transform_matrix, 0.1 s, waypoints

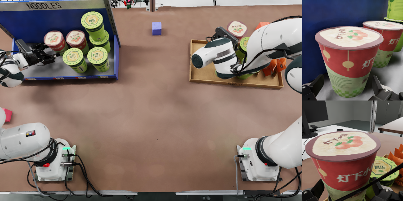R 593 -421 159, 64 -68 -37, -73 -68 -1, 90. L 576 586 108, 63 -70 -33, -74 -68 3, 89. Camera -91 13 1034, 35 1 -94, 0 -100 -1
right matrix: 0.244 -0.732 0.636 0.593 -0.281 -0.681 -0.676 -0.421 0.928 -0.014 -0.371 0.159; gripper: 0.090
left matrix: 0.240 -0.737 0.631 0.576 -0.227 -0.675 -0.702 0.586 0.944 0.025 -0.330 0.108; gripper: 0.089

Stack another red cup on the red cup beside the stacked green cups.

right matrix: 0.244 -0.729 0.639 0.605 -0.277 -0.684 -0.675 -0.421 0.929 -0.013 -0.369 0.148
left matrix: 0.251 -0.718 0.650 0.563 -0.221 -0.696 -0.684 0.603 0.943 0.028 -0.333 0.120; gripper: 0.090
